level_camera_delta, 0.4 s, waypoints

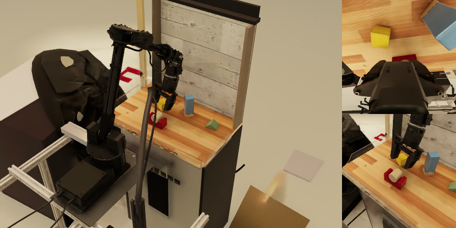R -33 740 981, -28 92 -28, 71 0 -70, 46. Camera 798, 0 62 78, 100 0 0

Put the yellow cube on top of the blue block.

R501509545529518468501
